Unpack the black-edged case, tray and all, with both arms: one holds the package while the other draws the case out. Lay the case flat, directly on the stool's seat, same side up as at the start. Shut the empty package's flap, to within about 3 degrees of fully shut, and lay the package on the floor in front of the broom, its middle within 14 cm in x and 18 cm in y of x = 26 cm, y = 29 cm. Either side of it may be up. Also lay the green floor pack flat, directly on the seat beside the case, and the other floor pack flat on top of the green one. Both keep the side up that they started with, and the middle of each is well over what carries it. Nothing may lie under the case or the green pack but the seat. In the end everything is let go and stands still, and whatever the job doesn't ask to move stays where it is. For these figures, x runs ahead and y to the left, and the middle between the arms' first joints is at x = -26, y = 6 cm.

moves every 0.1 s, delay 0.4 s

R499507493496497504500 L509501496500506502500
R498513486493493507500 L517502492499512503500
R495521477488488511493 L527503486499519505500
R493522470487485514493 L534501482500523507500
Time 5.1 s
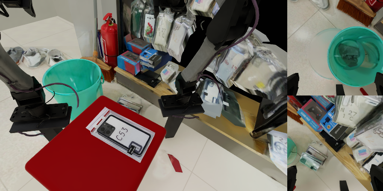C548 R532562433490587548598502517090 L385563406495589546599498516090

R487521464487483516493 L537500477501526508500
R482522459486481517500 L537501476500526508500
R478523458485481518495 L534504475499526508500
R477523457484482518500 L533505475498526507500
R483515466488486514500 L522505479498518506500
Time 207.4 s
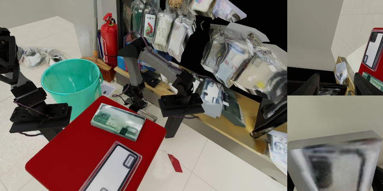C548 R507711400501600498556501583089 L436553310571516432469595490040

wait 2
R500500500500500500495
R500500500499500500495
R500500500499500500492
R500500499499500499495
R500500499499500500495
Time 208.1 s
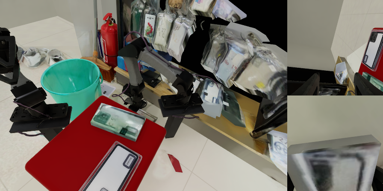C548 R506711401501600499556500583088 L436553310571516432469595490040

R496492503499500500506
R491485506
R481470501500499499500
R472455497501499498500
R464439491502499498500
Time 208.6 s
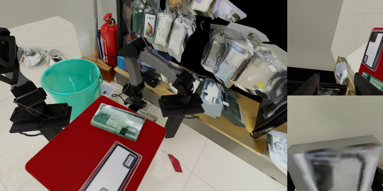C548 R506711401501600499556500583086 L436553310571516432469595490040

R464432483502499497500
R475431476501500495500
R486433473501502492500
R495434472501502491500
R496433473501502491500
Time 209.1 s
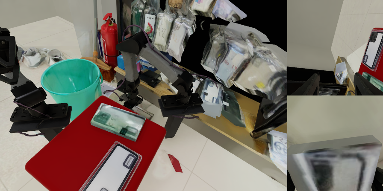C548 R496700401500600501555499584086 L436553310571516432469595490040

R495430476501502493500
R494428478502502494500
R493425481502502495500
R494424482502501496500
R498422483501501496500
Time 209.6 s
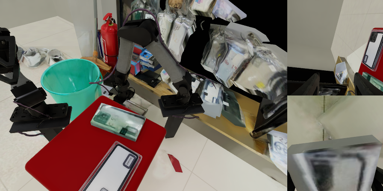C548 R485677391502600504553496585086 L436553310571516432469595490040

R502422484501500496500
R506421484500500496500
R509420484500499497500
R513420481499498497500
R515420477499498497500
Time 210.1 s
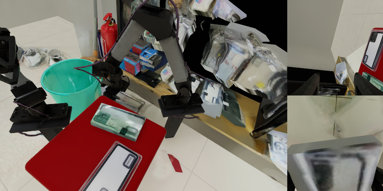C548 R479651384503600505553494585086 L436553310571516432469595490040

R516425468498497497500
R516429460498496498500
R516444455497496497500
R514455454497497497500
R513464455496498498500
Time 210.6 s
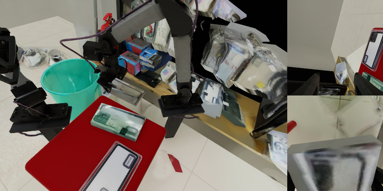C548 R476624378502600506551494586086 L436553310571516432469595490040

R512473468497500498500
R509477467497500499500
R507479464497500499500
R504479455497498500500
R505485464497499499500
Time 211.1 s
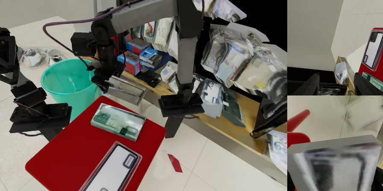C548 R476609362502600505544495589086 L436553310571516432469595490040

R505491465497500497500
R505495464497500496500
R502494457498499497500
R504493465498499498500
R505493468498499498500
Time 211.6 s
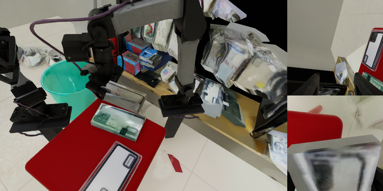C548 R476603348500600503541497591086 L436553310571516432469595490040

R505494473498500498500
R502494473
R504495473498499498500
R505495476498499497500
R506494482498500497500
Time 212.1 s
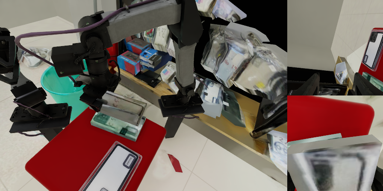C548 R474603335500600502539498592086 L436553310571516432469595490040

R506498488
R508501493
R508504496
R508506496
R508509496
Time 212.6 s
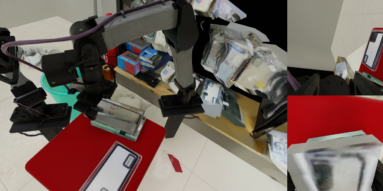C548 R472603327500600501538499593086 L436553310571516432469595490040

R507509495
R505506495
R505503494
R505502494
R505503495
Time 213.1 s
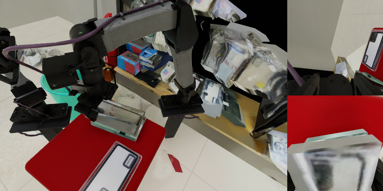C548 R473604327501600501538498592086 L436553310571516432469595490040

R506503495
R505501495
R503499496
R501498498
hold
